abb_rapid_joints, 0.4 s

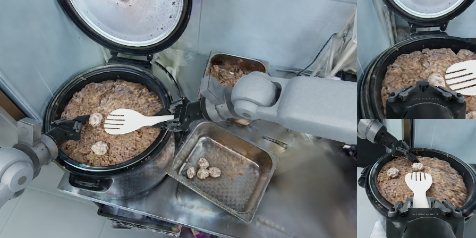R joints -127 -57 84 104 95 -12 -20, 474 92 313, 17 79 -59, 98 -18 3, 33. L joints 148 -7 -102 -122 -89 27 -10, 521 307 267, 79 -29 -54, -34 -94 0, 0. Camera 95 34 951, 51 -1 -86, -2 -100 0
T_ROB_R: MoveAbsJ [-127.0,-56.7,84.2,103.8,95.1,-11.9,-20.3], vmax, fine, tool0;
T_ROB_R: g_MoveTo 33.4;
T_ROB_L: MoveAbsJ [147.9,-6.9,-101.6,-122.5,-89.4,27.0,-9.6], vmax, fine, tool0;
T_ROB_L: g_MoveTo 0.0;

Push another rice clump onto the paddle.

T_ROB_R: MoveAbsJ [-128.5,-56.7,84.6,103.8,94.5,-11.7,-19.7], vmax, fine, tool0;
T_ROB_R: g_MoveTo 0.0;
T_ROB_L: MoveAbsJ [148.4,-4.4,-100.7,-126.2,-92.3,25.4,-16.0], vmax, fine, tool0;
